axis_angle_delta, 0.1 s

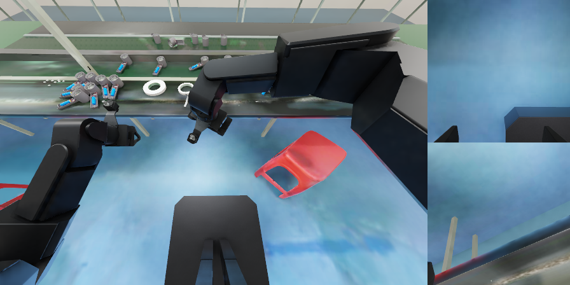R 503 26 138, 28 -8 -96, 52 85 8, 94. L 455 334 119, 43 0 -90, 0 -100 0, 57. Base. Camera 217 21 511, 48 -1 -88, -1 -100 1

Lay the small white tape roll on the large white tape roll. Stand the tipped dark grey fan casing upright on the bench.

right position: 0.0 0.0 0.0; gripper: 9.5
left position: 0.0 0.0 0.0; rotation: -0.19 0.09 0.98 0.1; gripper: 5.7
base: 0.9 -0.3 0.0
